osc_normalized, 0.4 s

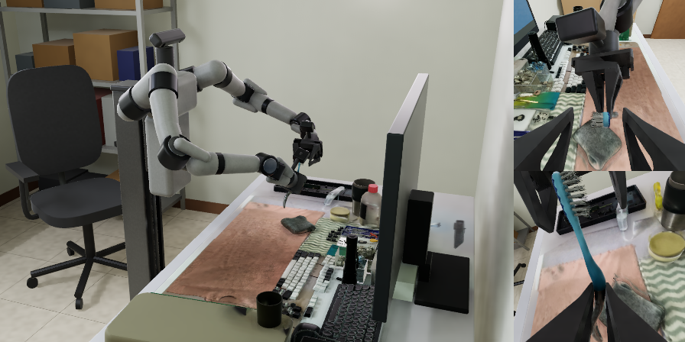R 423 77 162, -3 86 -50, 96 -12 -27, 11. L 433 123 227, 2 -94 -34, -100 -2 0, 50. Camera 936 -1643 863, -33 88 -34, 93 35 0

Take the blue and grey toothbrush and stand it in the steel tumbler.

[0.000, 0.000, 0.000, 0.000, 0.000, 0.000, 1.00, 0.003, -0.003, 0.001, -0.005, -0.006, -0.005, 0.76]
